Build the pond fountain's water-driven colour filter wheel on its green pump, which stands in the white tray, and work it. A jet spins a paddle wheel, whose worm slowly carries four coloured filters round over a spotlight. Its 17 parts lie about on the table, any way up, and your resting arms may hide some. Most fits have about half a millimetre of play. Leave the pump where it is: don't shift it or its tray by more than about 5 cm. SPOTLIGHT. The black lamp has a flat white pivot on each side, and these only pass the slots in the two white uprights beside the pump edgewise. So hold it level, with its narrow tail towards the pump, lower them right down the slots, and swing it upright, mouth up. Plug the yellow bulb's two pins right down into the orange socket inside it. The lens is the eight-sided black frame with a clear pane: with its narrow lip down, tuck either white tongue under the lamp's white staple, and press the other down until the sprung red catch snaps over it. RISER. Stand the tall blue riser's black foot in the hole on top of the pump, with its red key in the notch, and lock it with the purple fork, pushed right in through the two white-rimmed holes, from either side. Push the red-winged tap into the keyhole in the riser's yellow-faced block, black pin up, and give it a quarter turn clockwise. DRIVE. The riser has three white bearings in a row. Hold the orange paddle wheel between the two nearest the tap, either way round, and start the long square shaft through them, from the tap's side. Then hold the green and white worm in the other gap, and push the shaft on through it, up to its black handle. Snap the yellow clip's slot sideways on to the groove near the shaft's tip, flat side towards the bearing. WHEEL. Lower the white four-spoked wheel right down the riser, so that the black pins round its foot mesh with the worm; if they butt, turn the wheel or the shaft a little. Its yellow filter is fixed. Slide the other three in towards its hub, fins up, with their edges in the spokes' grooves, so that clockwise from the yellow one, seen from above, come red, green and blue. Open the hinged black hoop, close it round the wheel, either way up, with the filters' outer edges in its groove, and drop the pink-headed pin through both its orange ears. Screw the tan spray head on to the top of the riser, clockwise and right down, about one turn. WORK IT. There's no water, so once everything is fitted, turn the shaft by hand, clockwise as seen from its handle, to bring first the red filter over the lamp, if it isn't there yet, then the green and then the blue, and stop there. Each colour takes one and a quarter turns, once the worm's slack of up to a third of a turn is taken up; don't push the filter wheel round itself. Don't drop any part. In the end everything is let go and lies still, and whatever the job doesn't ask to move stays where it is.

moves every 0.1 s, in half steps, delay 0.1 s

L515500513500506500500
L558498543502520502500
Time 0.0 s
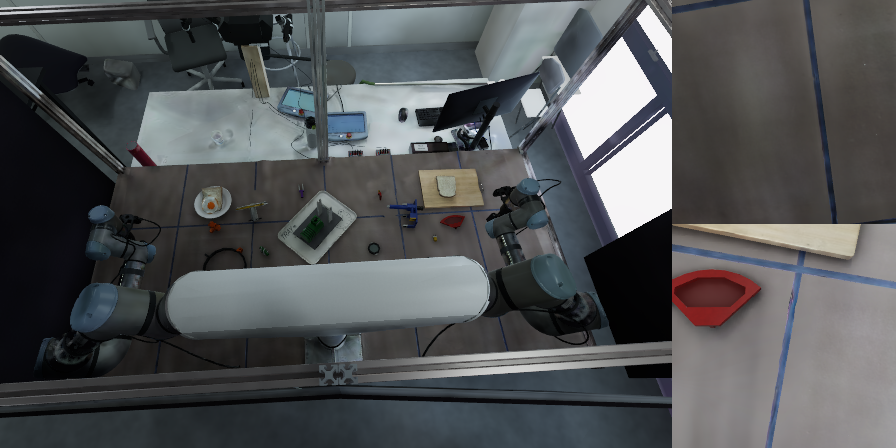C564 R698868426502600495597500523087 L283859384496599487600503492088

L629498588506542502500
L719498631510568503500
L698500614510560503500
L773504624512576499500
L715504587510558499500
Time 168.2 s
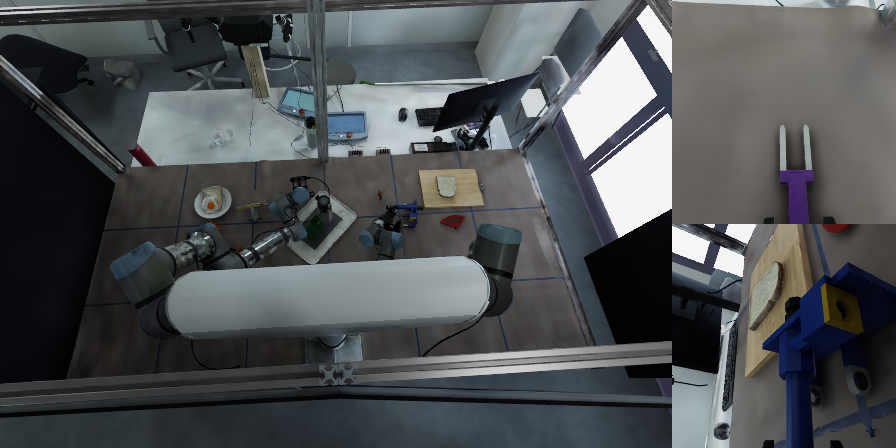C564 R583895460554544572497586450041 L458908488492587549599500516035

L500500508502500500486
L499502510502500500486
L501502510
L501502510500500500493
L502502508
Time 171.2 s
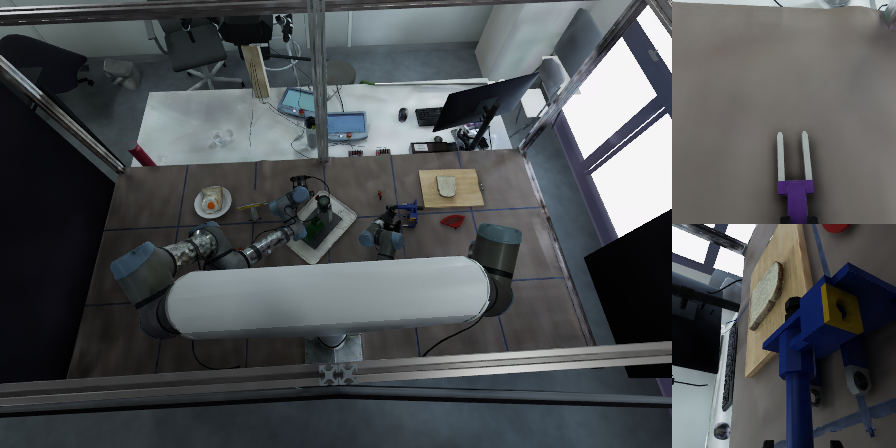C564 R583895460554544572497586450041 L458910490492587549599500516013

L500482498
L500464498
L500428498
L500394500
L498408502
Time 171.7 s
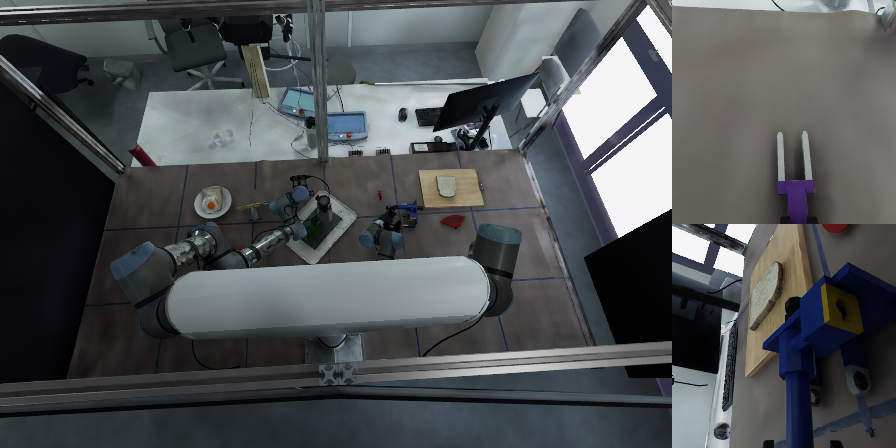C564 R583895460554544572497586450041 L458904490492587549599500516013

L500430502
L498456502
L500476502
L500486502
L500492502
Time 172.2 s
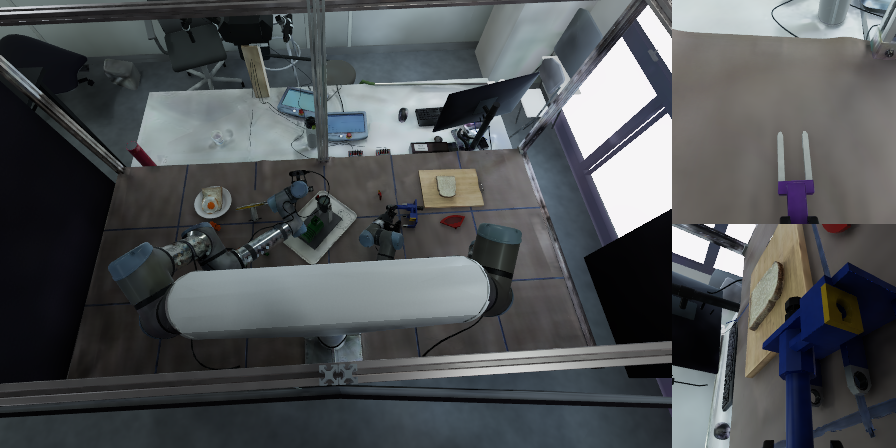C564 R583895460554544572497586450041 L458897490492587549599500516013

L500494502
hold
hold
hold
hold
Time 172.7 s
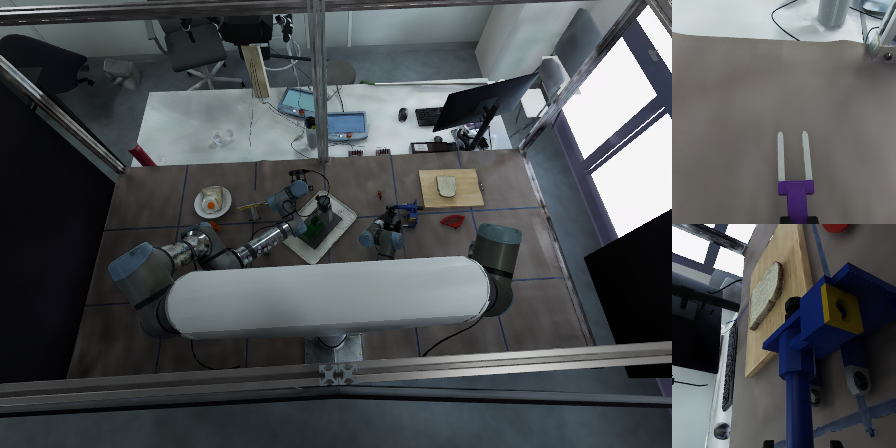C564 R583895460554544572497586450041 L458896490492587549599500516013

hold
R502502504
R504504506
R505506512
R509508517
R513508519
R513510519
R511508517
R511508515
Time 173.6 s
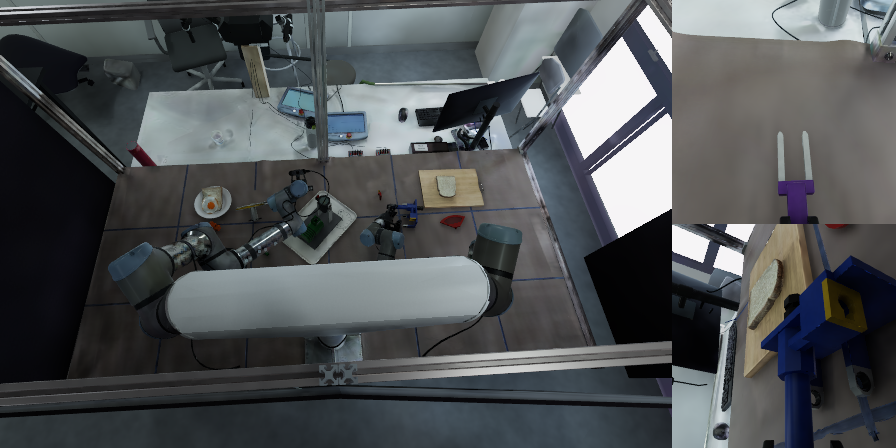C564 R584896462554544572497586450041 L458896490492587549599500516013

R511506515
R511506515
R509504513
R509504511
R507504510
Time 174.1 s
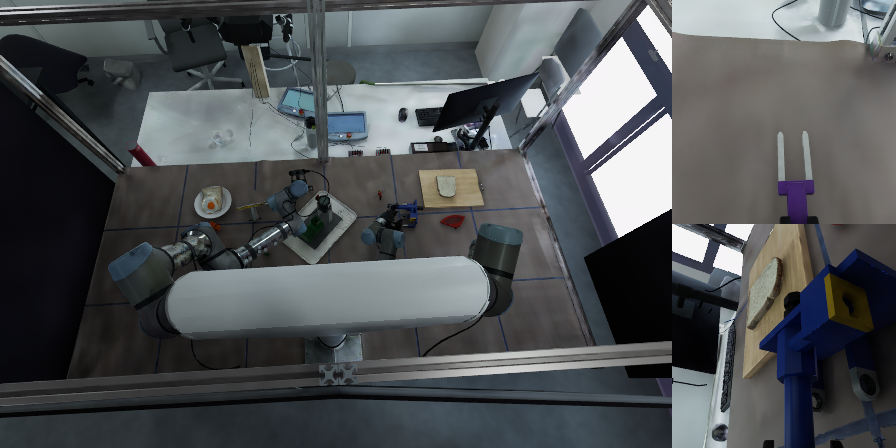C564 R585897464554544572497586450041 L458896490492587549599500516013

R507504510
R507504510
R507502510
R508502508
R508502508
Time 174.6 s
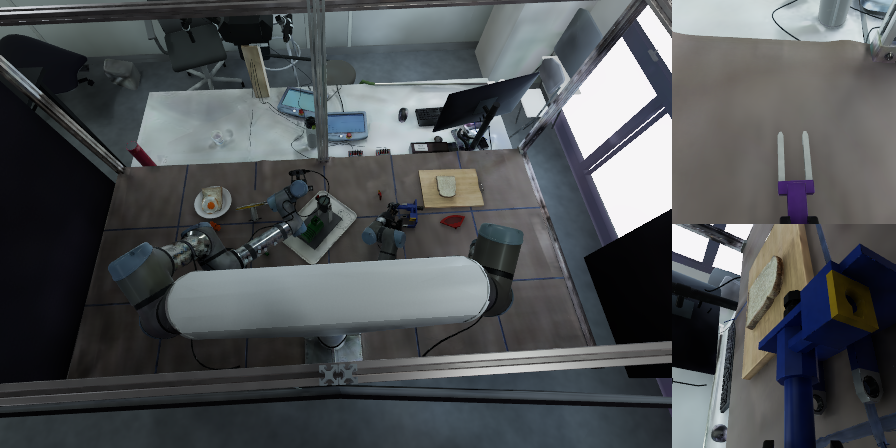C564 R586898465554544572497586450041 L458896490492587549599500516013

R506502508
R506504508
R506504508
R506502508
R506502508
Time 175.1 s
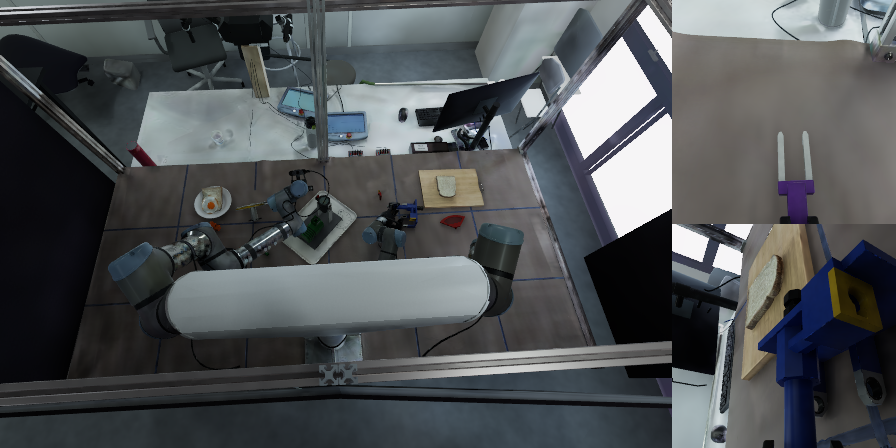C564 R587899466554544572497586450041 L458896490492587549599500516013

R506502508
R506502508
R506502508
R506502508
R506502506
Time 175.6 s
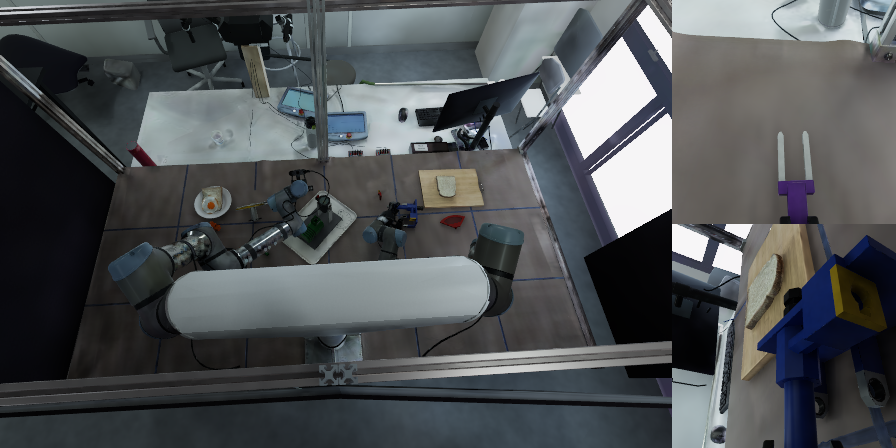C564 R588899467554544572497586450041 L458896490492587549599500516013

R504500504
R504500504
R504500502
R502500502
hold
R502500502502500500460
R500500500502500500460
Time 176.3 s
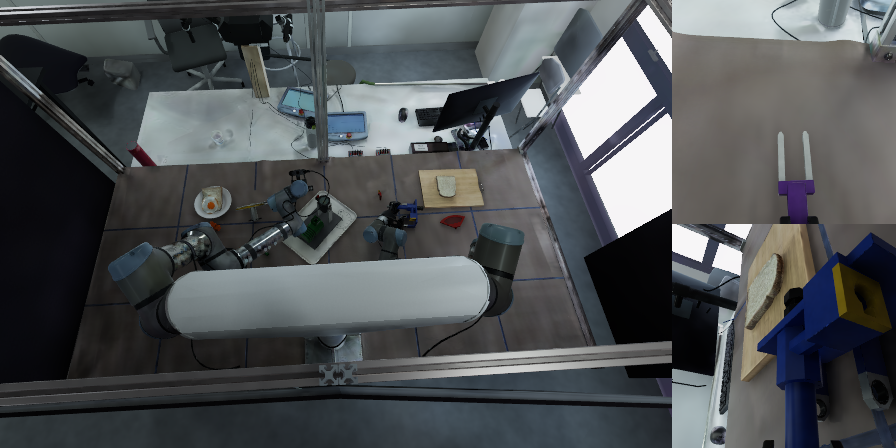C564 R588899468554544572497586450041 L458896490492587549599500516013

R500498500502500500460
hold
R498500500500500500469
R500500498500500498477
R500500498500500498477
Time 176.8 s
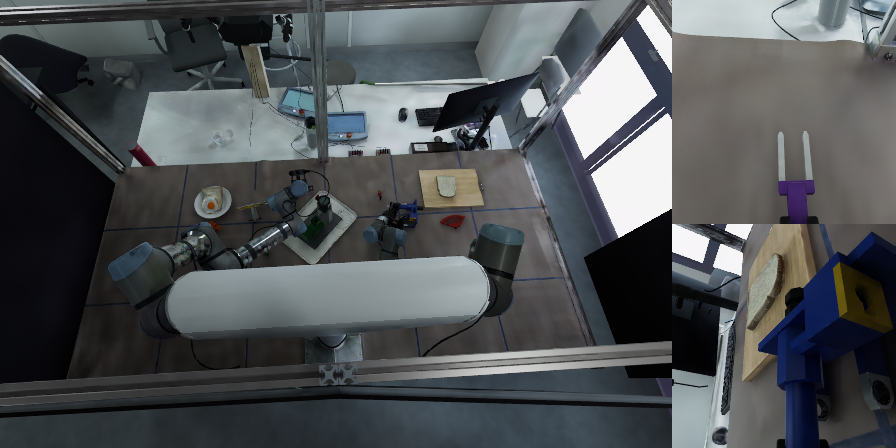C564 R588899468554543572497587451023 L458896490492587549599500516013

R498500498500500500477
hold
hold
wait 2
R498474500
R500448500
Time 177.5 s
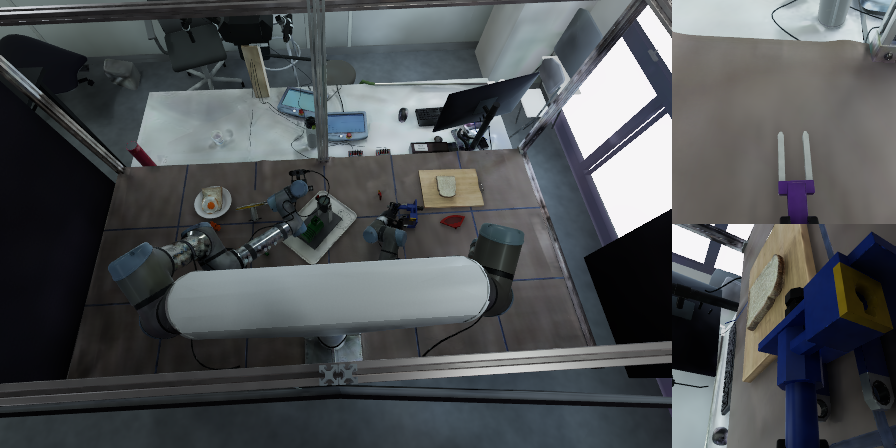C564 R588899468554543572497587451023 L458896490492587549599500516013

R502406500
R506370502
R506388502
R506418502
R506452502
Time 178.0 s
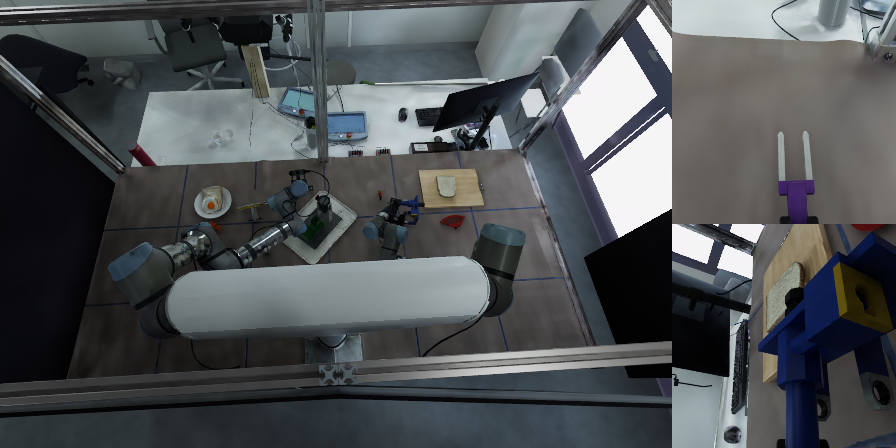C564 R587885467554543572496587451023 L458896490492587549599500516013

R506476502
R506488502
R506494502
R506496502
R506498500
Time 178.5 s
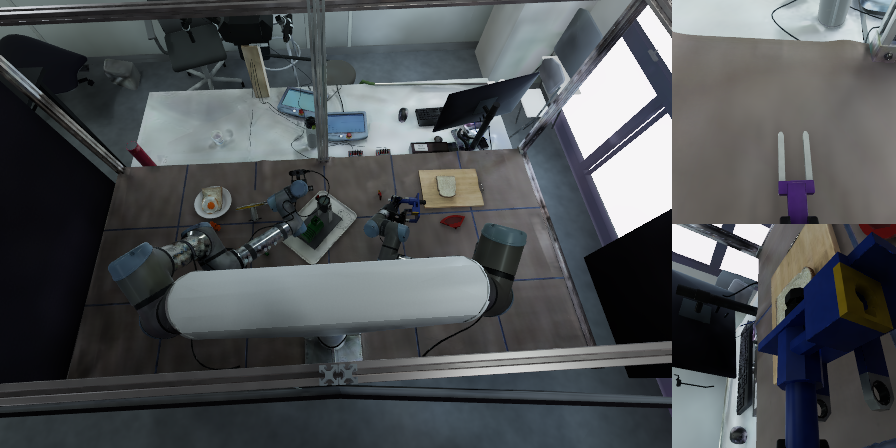C564 R588882468554543572497587451023 L458896490492587549599500516013

hold
hold
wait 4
L491494489494500500490
L481486479486500497490
L474480472482500497490
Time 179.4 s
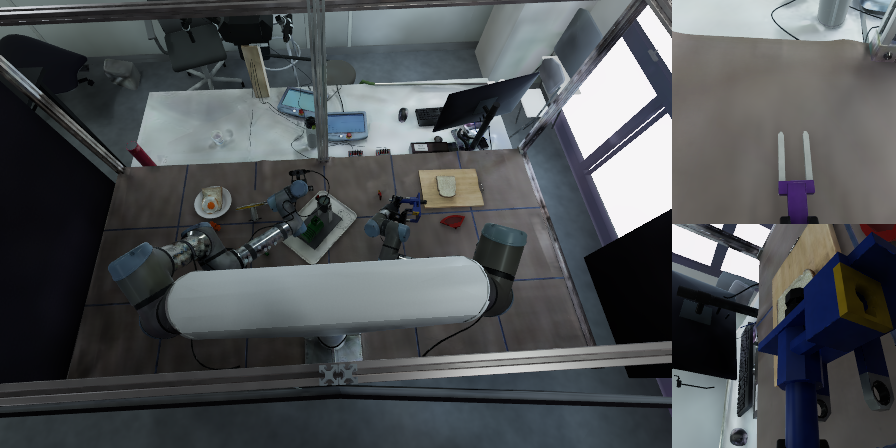C564 R588882468554543572497587451023 L458896489493588547599499516013

L464478470478500497490
L464478468478500497490
L464478466476500497490
L466480468478500499490
L466478468478498499490
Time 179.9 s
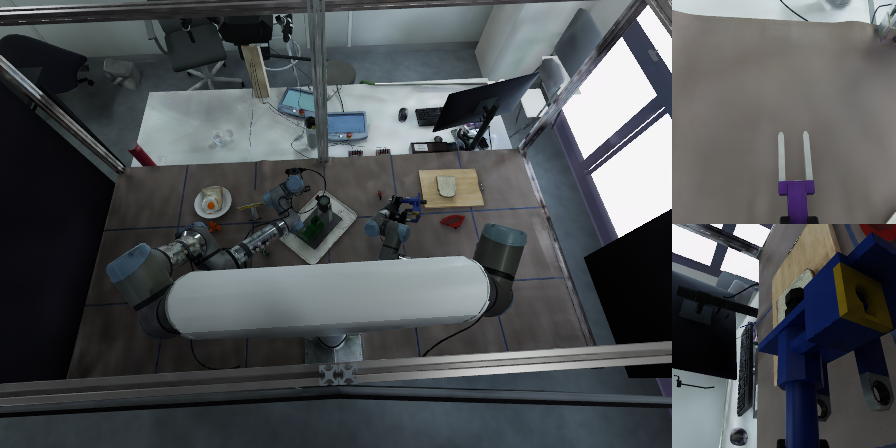C564 R588882468554543572497587451023 L454892484495593537599499515013

L466478468478498499490
L466478468478498497490
L466478468478500497490
L466480468478500497490
L466480468478500497490
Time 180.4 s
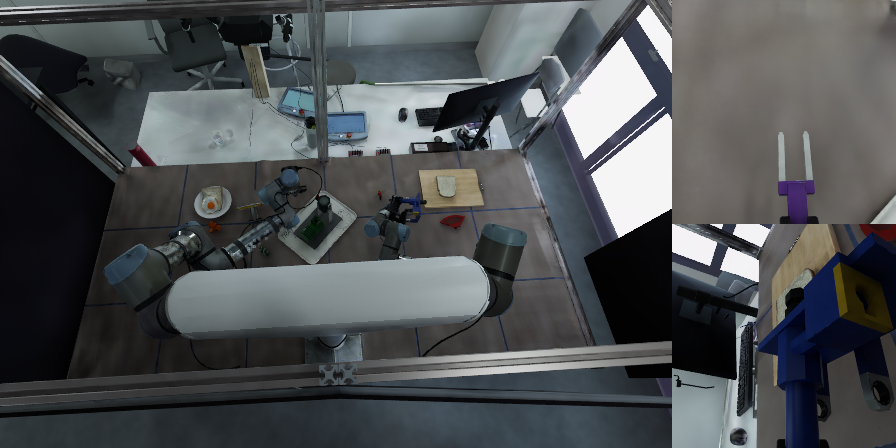C564 R588882468554543572497587451023 L450889480496596527599500516013

L468480470480500497490
L468480470480500497490
L470482472482500499490
L471482474482500499490
L473484476484500499490
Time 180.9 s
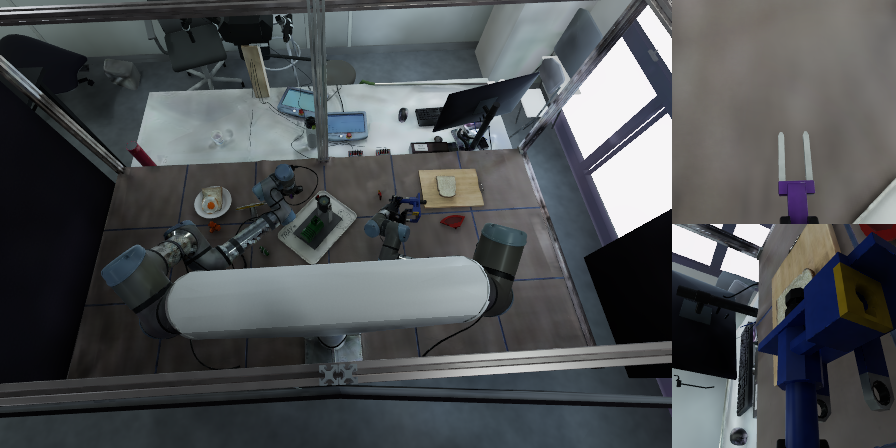C564 R588882468554543572497587451023 L446886475498599516599500515013

L477488481486498499490
L479488483488498499490
L481490485490498499490
L481490487490500499490
L483490487490500497490
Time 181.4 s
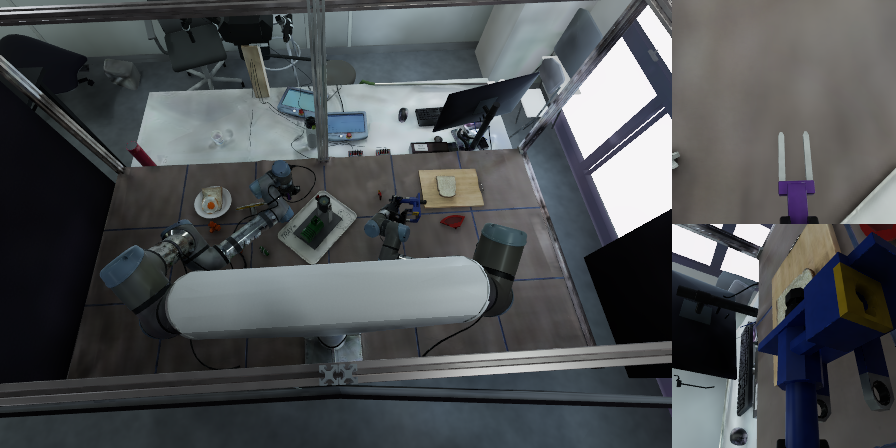C564 R588882468554543572497587451023 L444885472498599511599500516013

L483492489492500498490
L483492489492500500490
L485494489492500500490
L484494491494500500490
L486494491494500500490
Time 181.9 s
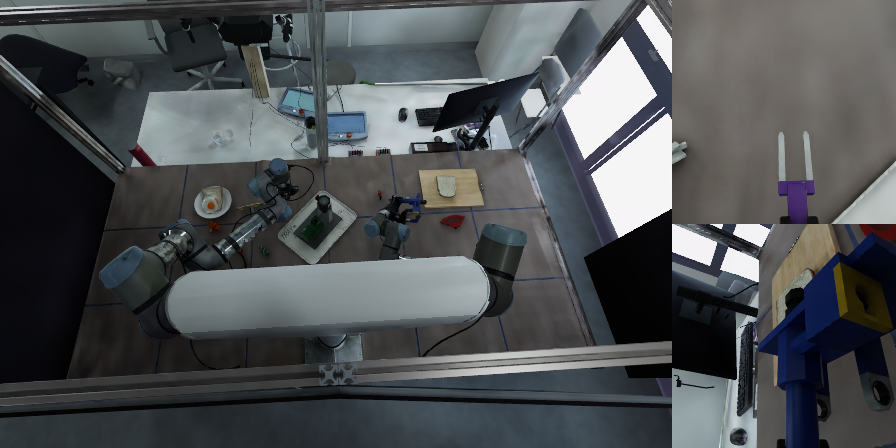C564 R588882468554543572497587451023 L442883471499600506599500515013

L486496493
L488496493494498500490
L488496493
L488496493
L488496495496500500490
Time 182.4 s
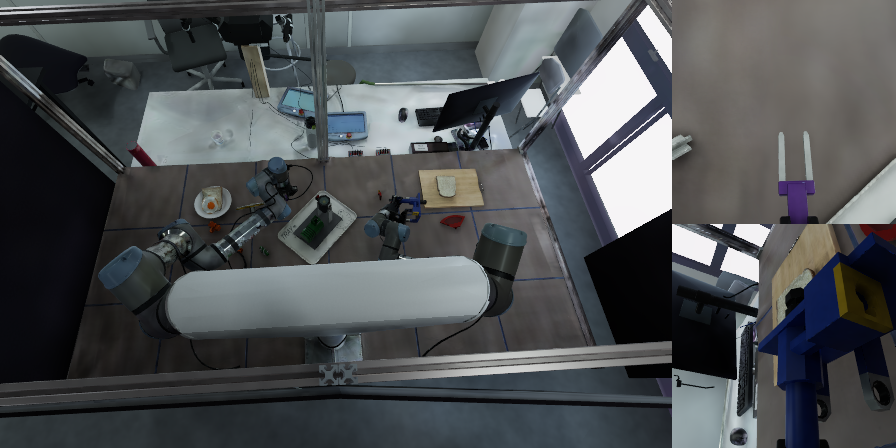C564 R588882468554543572497587451023 L441883469500600504599500516013

L490496495
L488496495496500500490
L488496495
L488496495496500500490
L488496493
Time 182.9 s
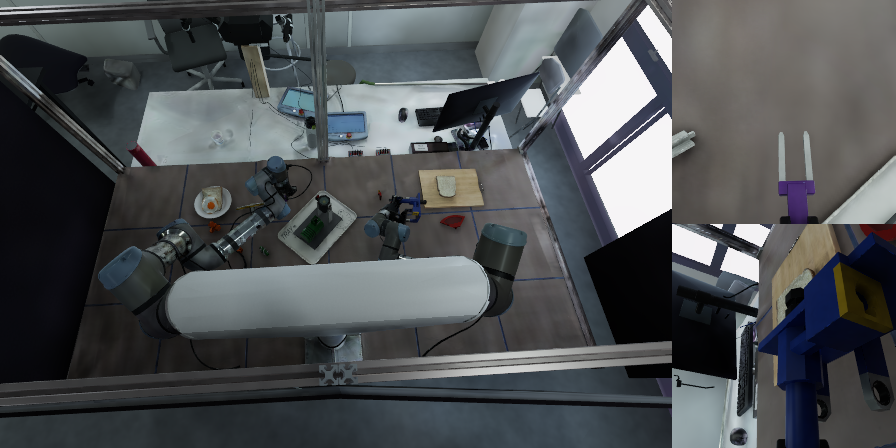C564 R588882468554543572497587451023 L440882469500600502599500515013

L490496493496500500490
L490498495
L492498498
L492500500
L494500500
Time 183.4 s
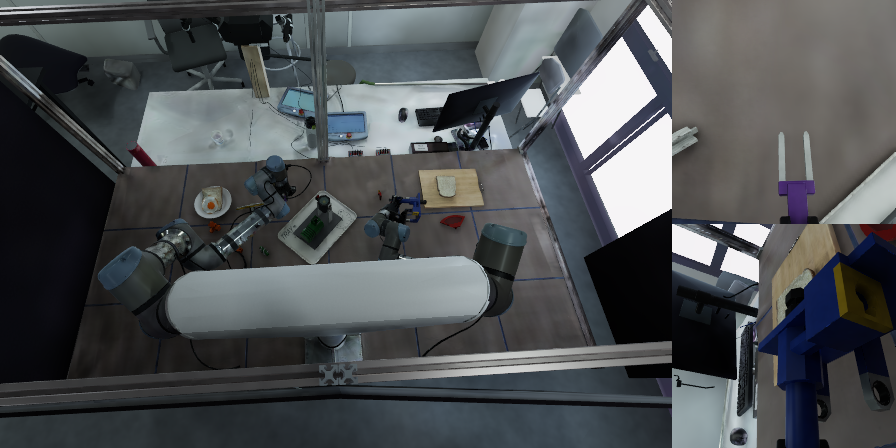C564 R588882468554543572497587451023 L440881468500600501599500515013

L494500500
L494500500
L494500500
hold
hold
hold
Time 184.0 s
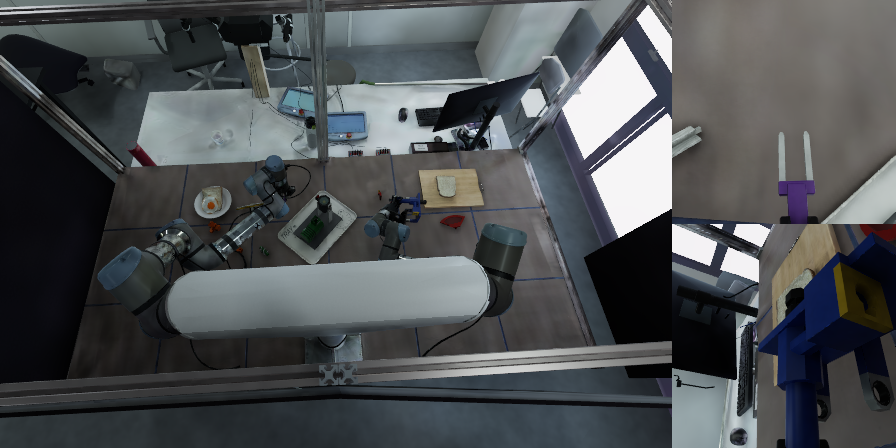C564 R588882468554543572497587451023 L439881468500600500599500516013

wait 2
R472488500501498510490
R402454500504494538490
R300392492507486579490
R312398493508486575490
R233326476510476607490
R291356478507480583490
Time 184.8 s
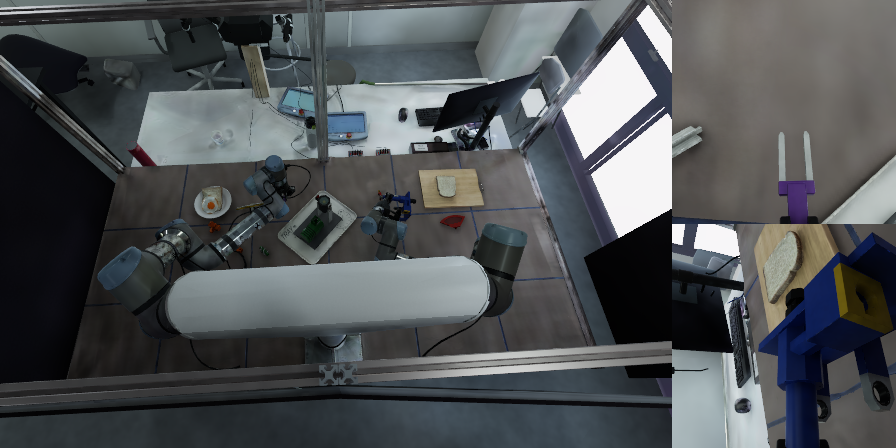C564 R564869467533555577472583452023 L439881468500600500599500516013

R230276450507470613490
R292316456507476587490
R346356463504482566490
R311288435505472584490
R357330446504478566490
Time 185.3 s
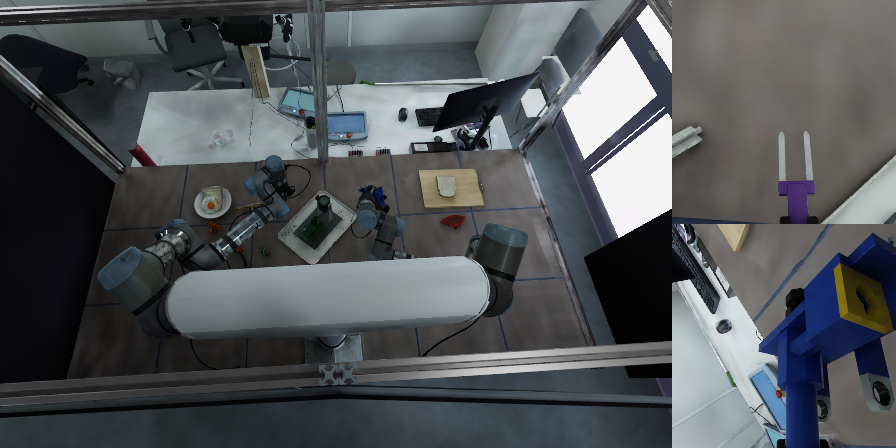C564 R534843461497559580444566450023 L439881468500600500599500516013

R319250411505466590490
R362300426504472570490
R361266406504466576490
R402324426503474556490
R420342431501476548490
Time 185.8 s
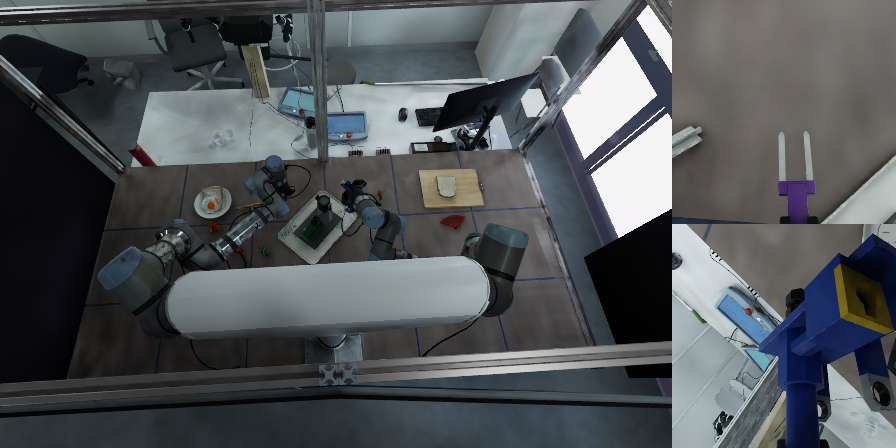C564 R514814450466551579432544442023 L439881468500600500599500516013

R449394451502484532490
R468432468501490520490
R483460481501494512490
R490480491500498506490
R494488496
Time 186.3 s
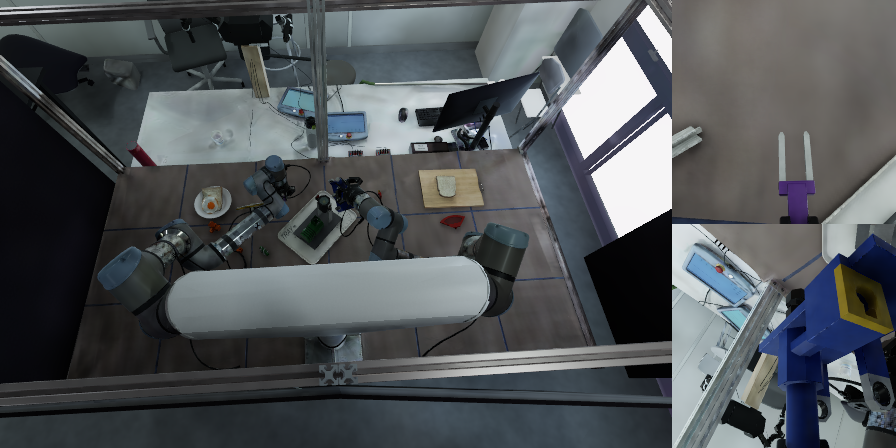C564 R508801444454546576431536437023 L439881468500600500599500516013

R496494498
R498496498
hold
hold
hold
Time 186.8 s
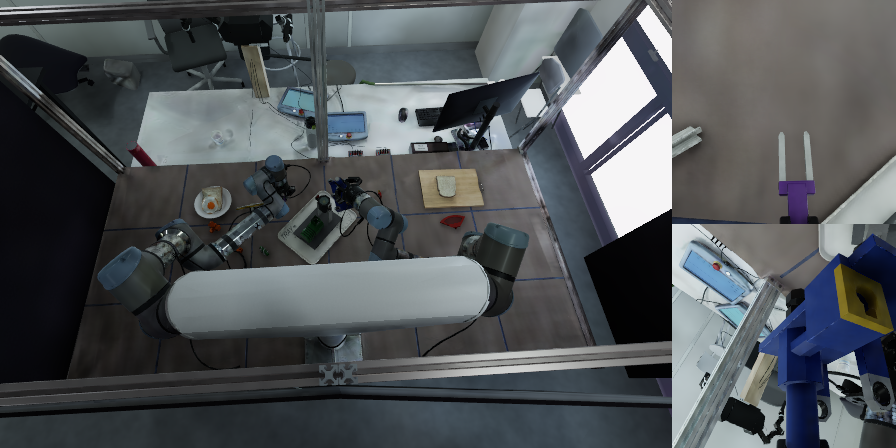C564 R507800444454546576430534437023 L439881468500600500599500516013

R492508502498498502490
R470522504494490504490
R437542508487480509490
R405566510481468513490
R377584511475456517490
R363598508471446518490
R362602502469438520490
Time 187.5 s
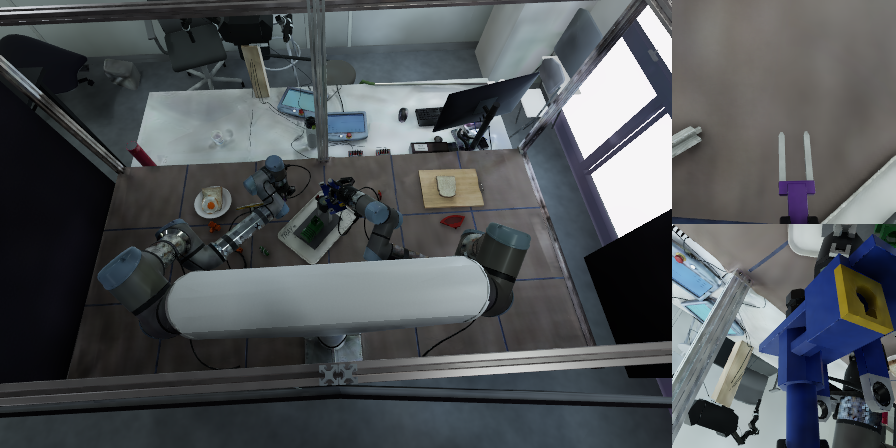C564 R495809445441549564439525425023 L439881468500600500599500516013

R372602495469432518490
R395596486469430516490
R421586481473430514490
R449574477477434511490
R471560478481444509490
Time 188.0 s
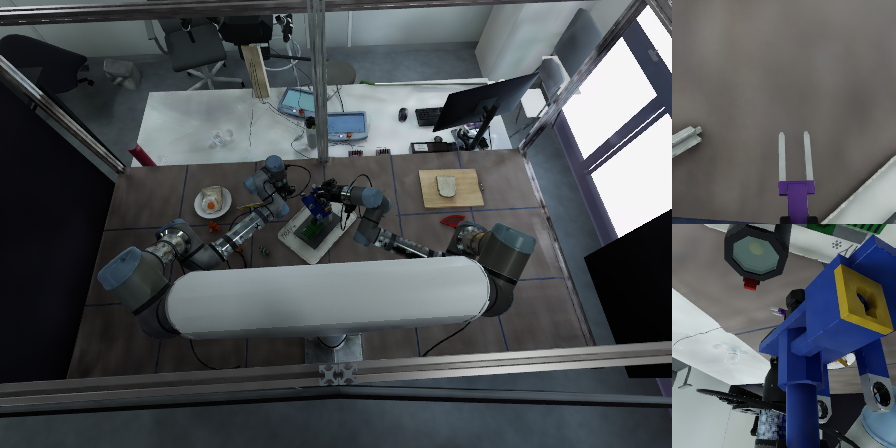C564 R477824443418550528470505405023 L439881468500600500599500516013

R487544481488458505490
R497528488492472504490
R500516494496484502490
R502510498498492500490
R502506500
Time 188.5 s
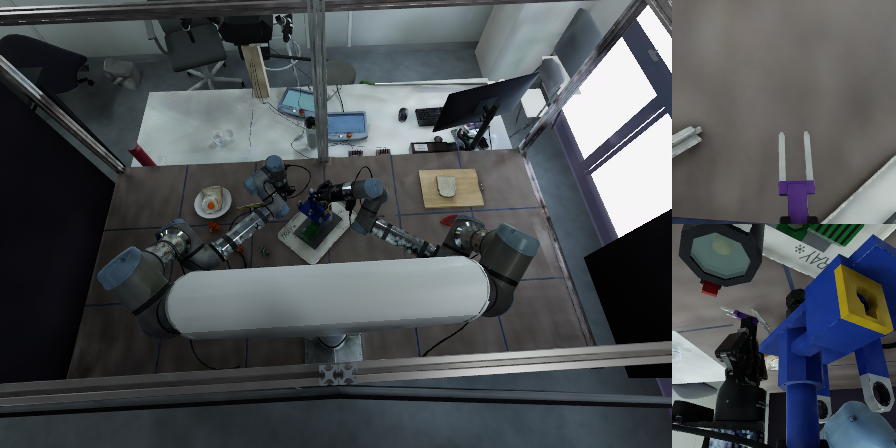C564 R475828441414549514485500401023 L439881468500600500599500516013

hold
hold
hold
R500512500
R500522500
R500526500
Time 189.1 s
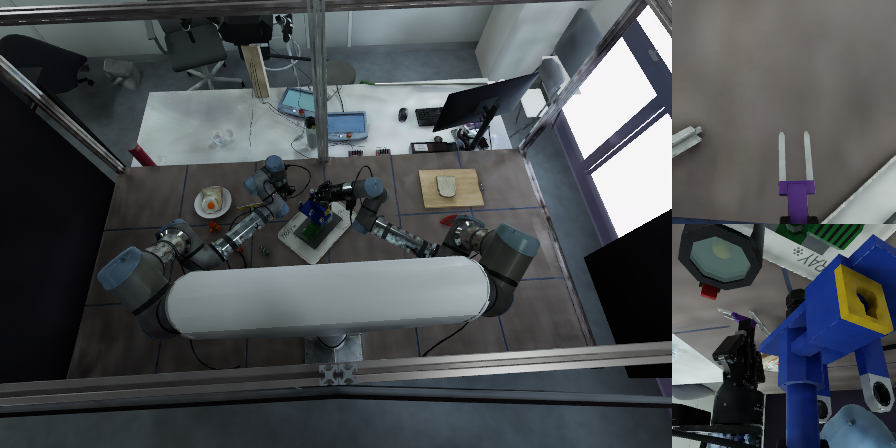C564 R476829441414549513485501401023 L439881468500600500599500516013

R498534498
R498542498
R500544498
R500546498
R500544496
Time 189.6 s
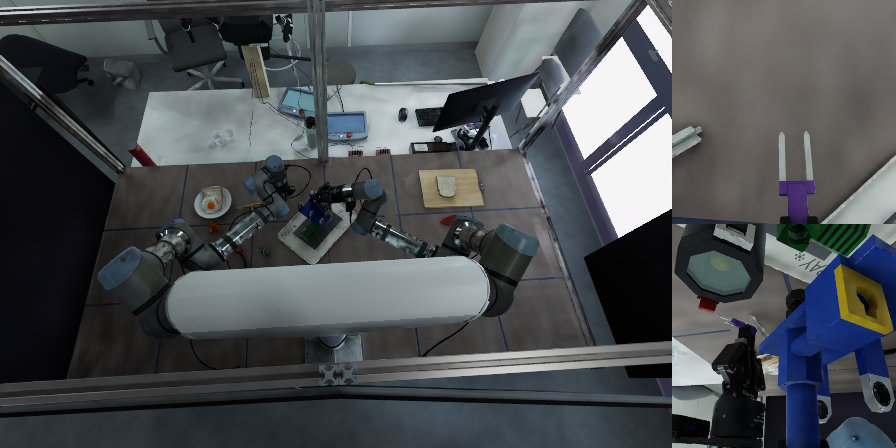C564 R475834442414549513485501401023 L439881468500600500599500516013

R500540496
R500536496
R500532498
R500530498
R500528498
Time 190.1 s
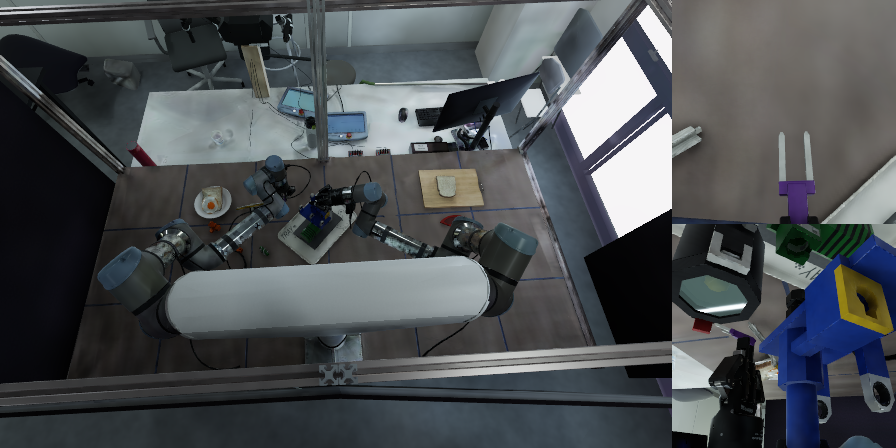C564 R475839441414549513485501401023 L439881468500600500599500516013

R500526498
R500524496
R500522496
R500520496
R500520496
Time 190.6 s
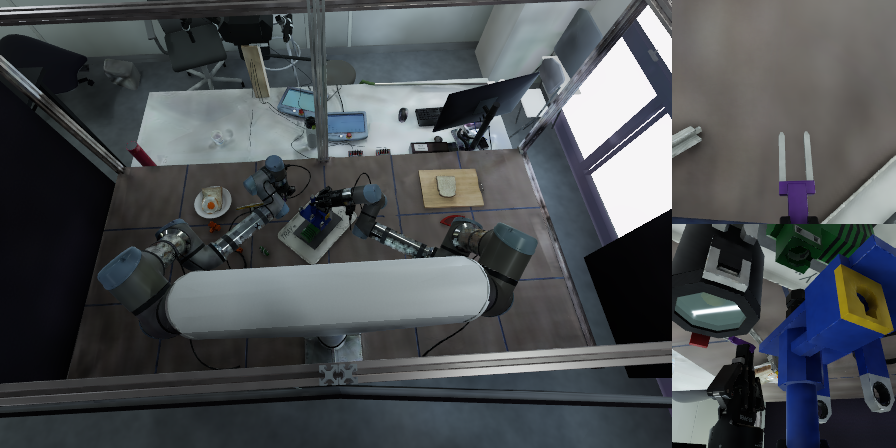C564 R475842441414549513485501401023 L439881468500600500599500516013

R500518498
R500518498
R500516498
R500514498
R500514496
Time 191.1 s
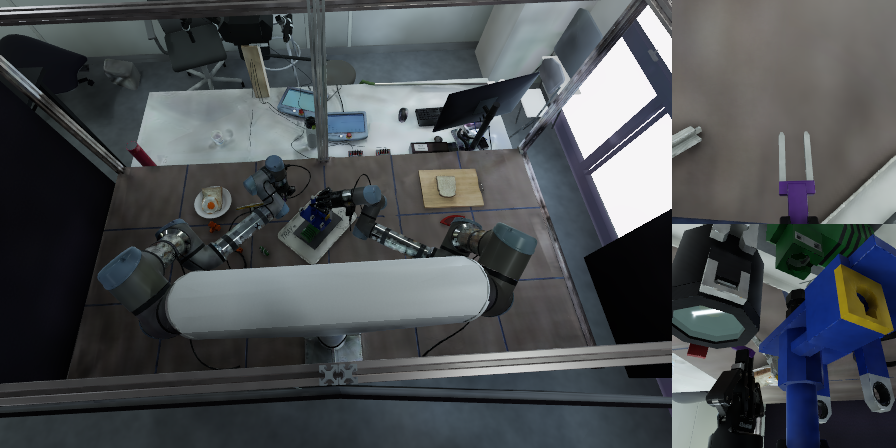C564 R476844442414549513485501401023 L439881468500600500599500516013

R500512496
R500512496
R500512496
R500512498
R500512498
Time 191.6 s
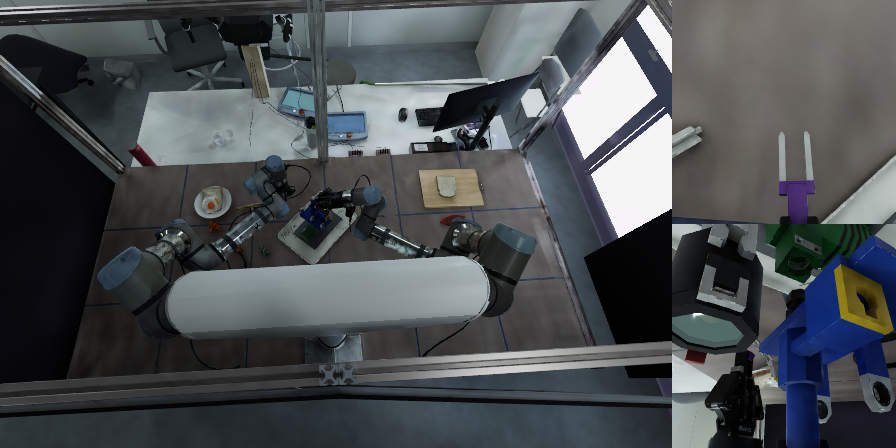C564 R476845441414549513485501401023 L439881468500600500599500516013

R500514498
R500512498
R498512496
R498508496
R498506496
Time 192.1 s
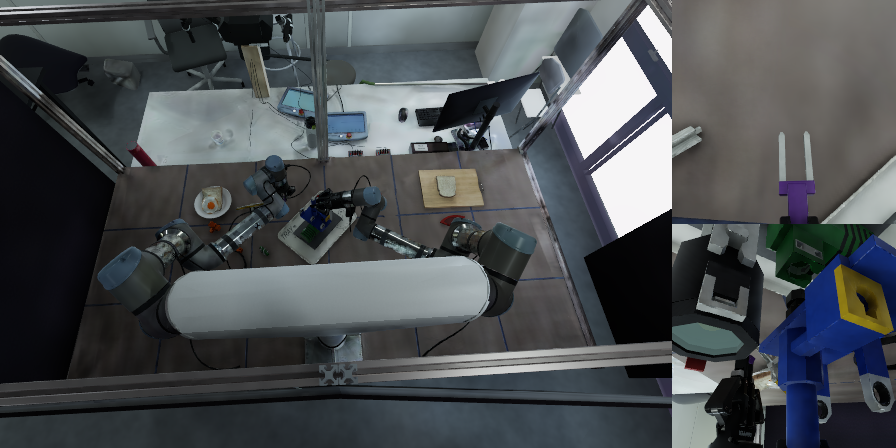C564 R476847442414549513485501401023 L439881468500600500599500516013

R498504496
R498504496
R500504498
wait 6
R500500500
R500502500
R500504500
R500506500
R500508500
R498510500
R498510500
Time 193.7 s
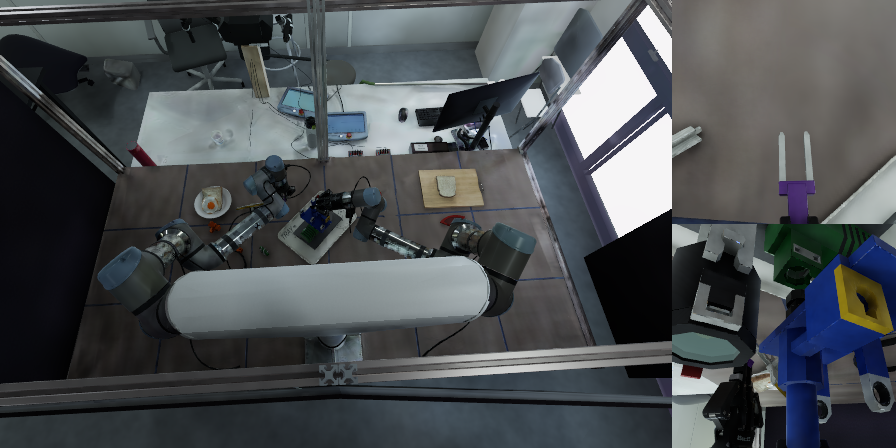C564 R476848441414549513485500401023 L439881468500600500599500516013

R498508500
R498508500
R498506500
R498506500
R496506500
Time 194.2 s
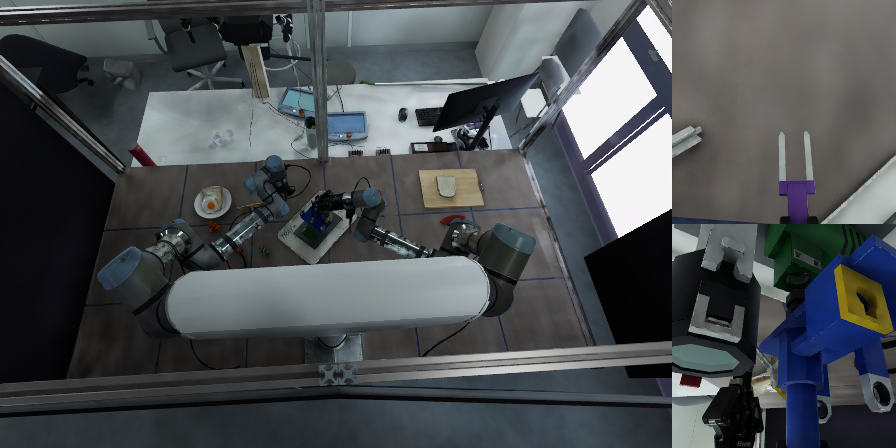C564 R476850441414550513485500401023 L439881468500600500599500516013

R496506500
R496506498
R496506498
R496506498
R496506500
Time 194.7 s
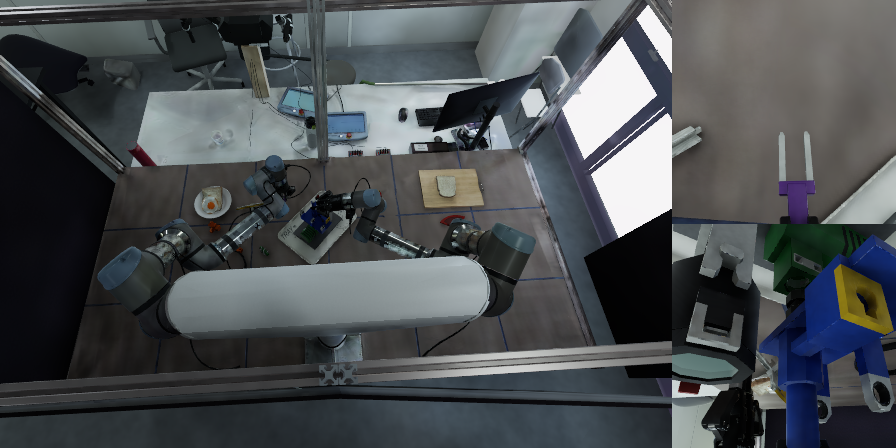C564 R476851441414550513485500401023 L439881468500600500599500516013

R498506500
R498506500
R496504500
R496504500
R496506500
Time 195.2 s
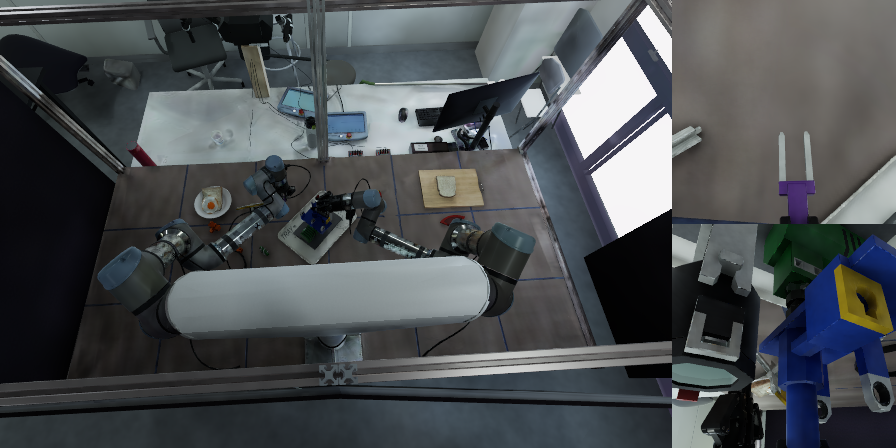C564 R476852441414550513485500401023 L439881468500600500599500516013

R496506498
R496506498
R496504498
R496504500
R496504500
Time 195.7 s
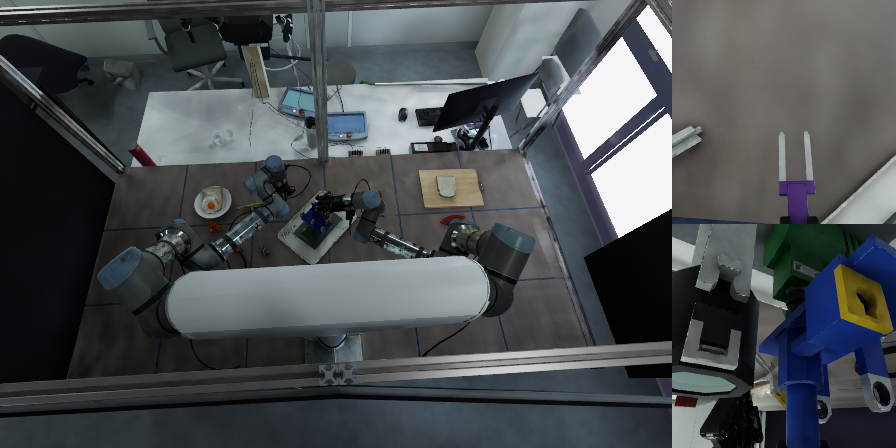C564 R476853441414550513485500401023 L439881468500600500599500516013

R496504500
R496504500
R496504500
R496502500
R496502500
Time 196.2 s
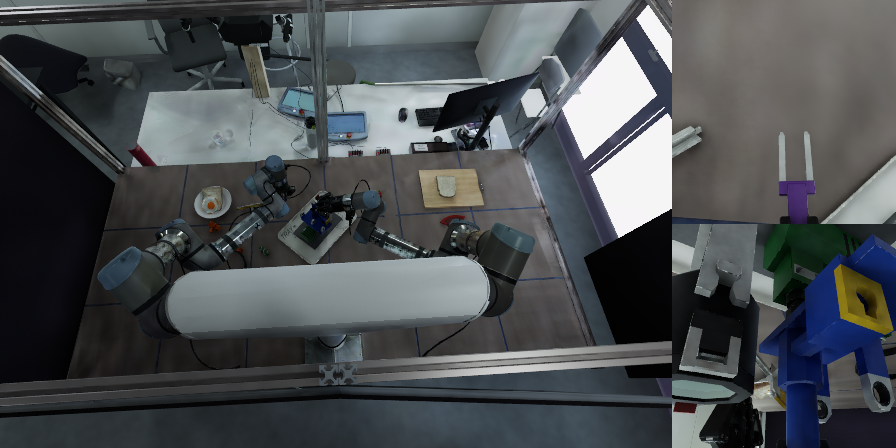C564 R476854441414550513485500401023 L439881468500600500599500516013

R496502498
R496504498
R498504498
R498504500
R498504500
R498506500
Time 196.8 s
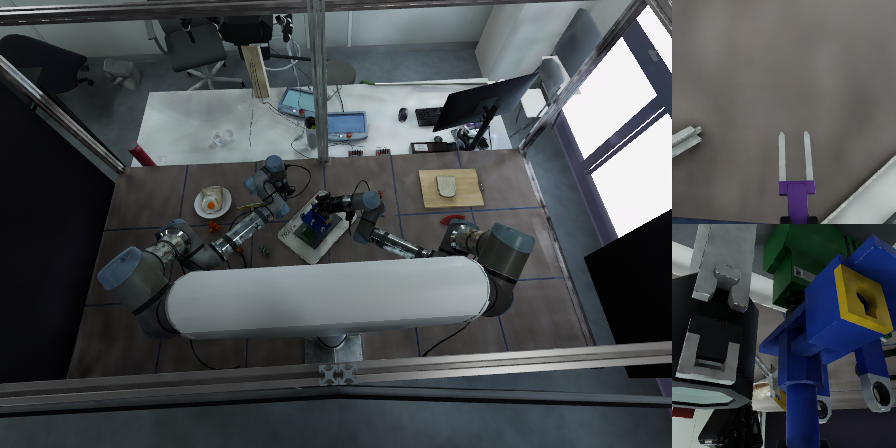C564 R476855441414550513485500401023 L439881468500600500599500516013

R498506500
R498504500
R498504500
R498506500
R498506500
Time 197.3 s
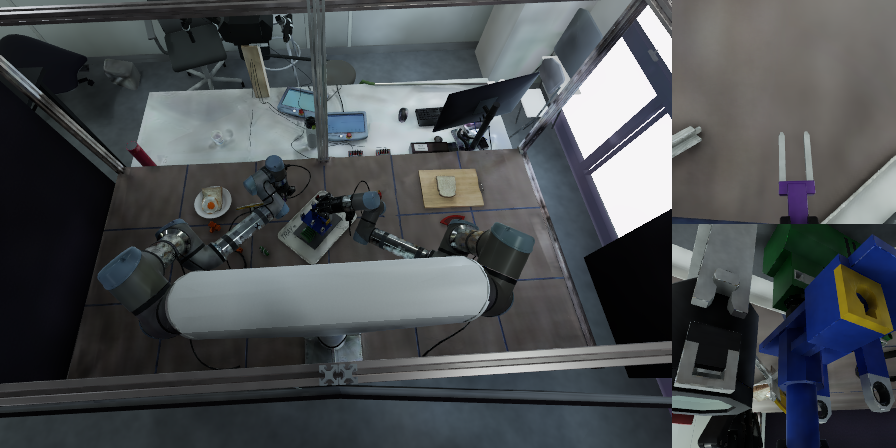C564 R476856441414550513485500401023 L439881468500600500599500516013

R498504500
R498504500
R498506500
R498506500
R498504500
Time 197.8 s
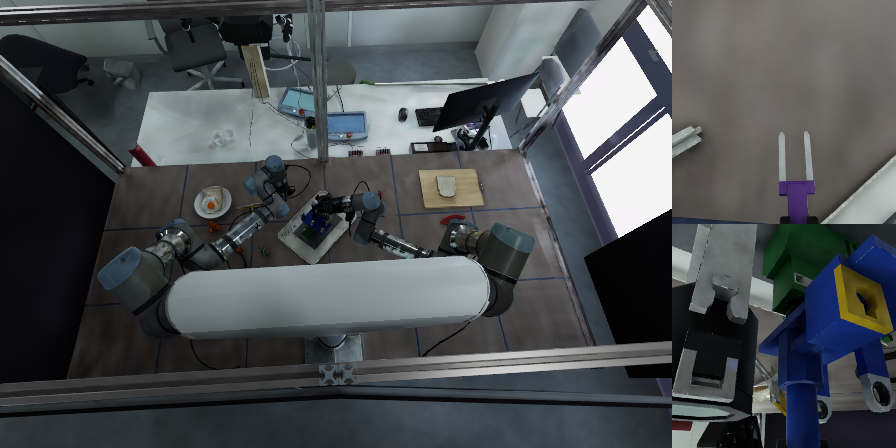C564 R476857441414550513485500401023 L439881468500600500599500516013

R498504500
R498506498
R498506498
R500504498
R500506500
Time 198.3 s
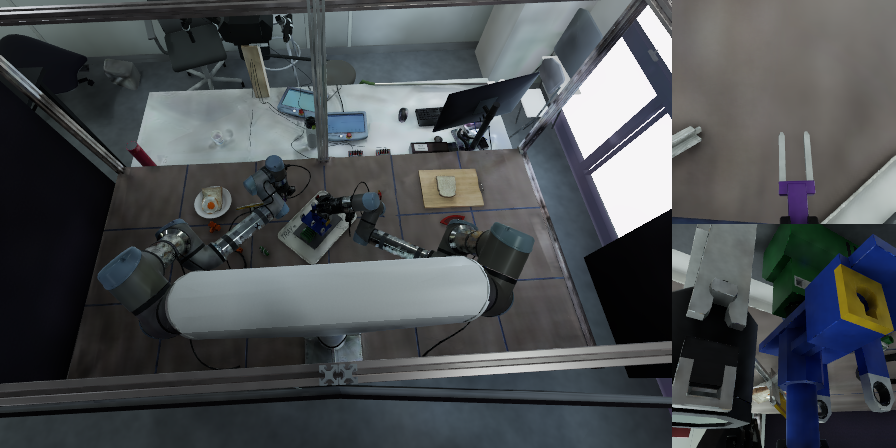C564 R476858441414549513485501401023 L439881468500600500599500516013

R500506500
R500506500
R500506500
R500506500
R500506500
